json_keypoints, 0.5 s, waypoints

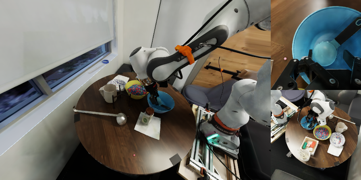R 388 123 43, -46 -29 -84, -40 91 -9, 73. Camera 312 572 468, 38 -66 -65, -81 -57 12
{"arm": {"points": [442.9, 157.2, 143.8, 406.5, 80.4, 47.2, 369.2, 165.2, 38.6]}}

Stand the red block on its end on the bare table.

{"arm": {"points": [449.9, 144.8, 216.0, 410.2, 72.1, 117.7, 383.6, 160.2, 106.9]}}
